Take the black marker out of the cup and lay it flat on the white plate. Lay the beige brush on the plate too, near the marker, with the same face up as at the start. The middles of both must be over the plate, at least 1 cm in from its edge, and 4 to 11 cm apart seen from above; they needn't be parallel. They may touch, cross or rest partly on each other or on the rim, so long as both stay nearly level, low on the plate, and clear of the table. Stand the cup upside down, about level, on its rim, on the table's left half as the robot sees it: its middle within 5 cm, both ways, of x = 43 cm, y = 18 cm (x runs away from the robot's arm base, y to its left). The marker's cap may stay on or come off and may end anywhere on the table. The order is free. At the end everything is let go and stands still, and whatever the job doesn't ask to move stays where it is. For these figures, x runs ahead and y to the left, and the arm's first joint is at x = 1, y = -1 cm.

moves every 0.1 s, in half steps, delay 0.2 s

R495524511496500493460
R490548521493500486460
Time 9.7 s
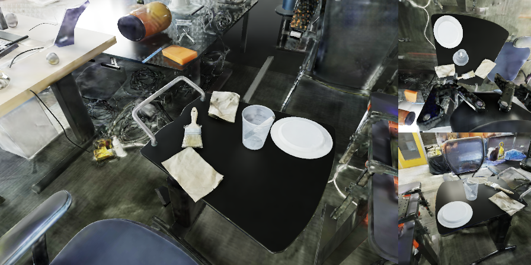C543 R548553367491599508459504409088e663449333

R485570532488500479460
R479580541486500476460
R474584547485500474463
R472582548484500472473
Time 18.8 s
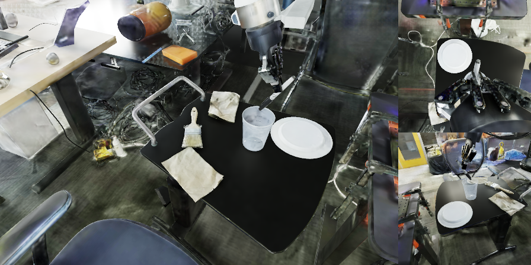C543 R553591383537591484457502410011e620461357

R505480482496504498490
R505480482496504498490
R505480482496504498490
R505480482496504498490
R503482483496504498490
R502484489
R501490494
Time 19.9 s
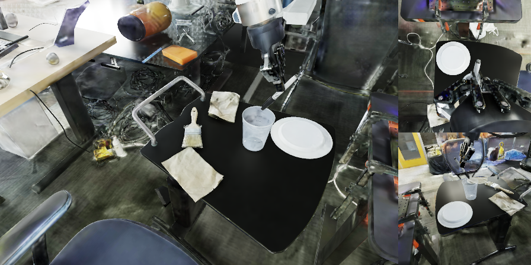C543 R554589381538591482456501410011e621461356

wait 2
R504502507494486509490
R509504510490472517490
R516508516484460523490
R520510518483454528490
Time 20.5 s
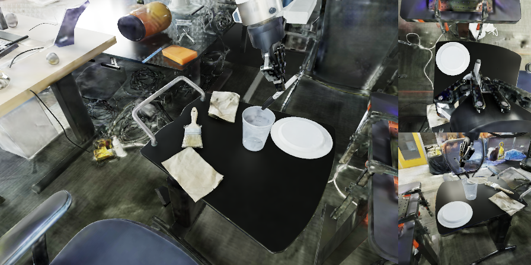C543 R554588381538591481459498409011e622460356

R522512519484450530490
R521512517485448532490
R522512514484448533490
R522512514484448533490
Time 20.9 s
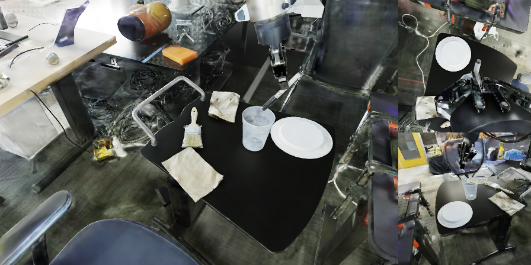C543 R557589384531593480481486403011e626458356

R520512515484448533490
R520512518485448532490
R520512518485446532490
R517512518485446532490
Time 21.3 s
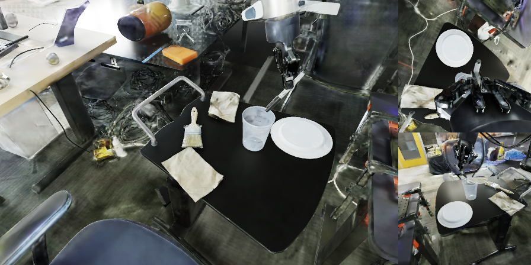C543 R560590386523595477507475403011e630456356

R517516518485446532490
R515522519486448533490
R514532517486448533490
R514542517486448533490
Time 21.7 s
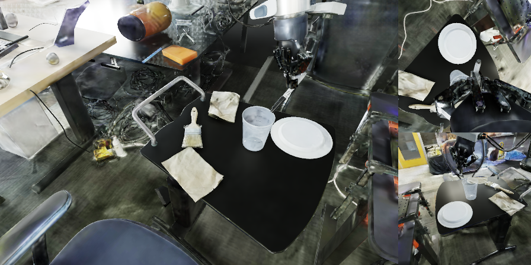C543 R564592388517595473534469411011e633455356

R514552517486448533490
R512562518485448532490
R511570519487448531490
R507574522487448531490
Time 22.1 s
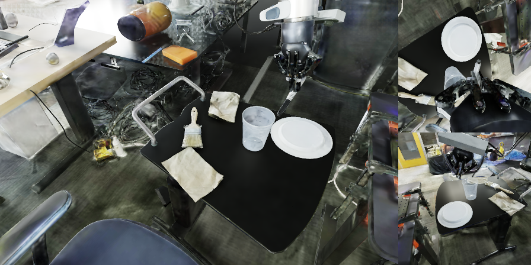C543 R567597389510594468558468425011e633456358

R505576521487448531490
R505576521485446532490
R506576523485446532490
R502576525485448532490
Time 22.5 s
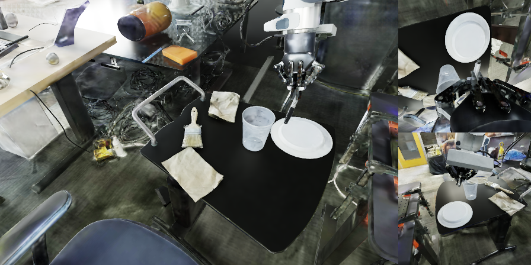C543 R570605390506592461578472445011e630459364

R499576527485448532490
R497576528485448532490
R496576527485448532490
R496578527484450533490
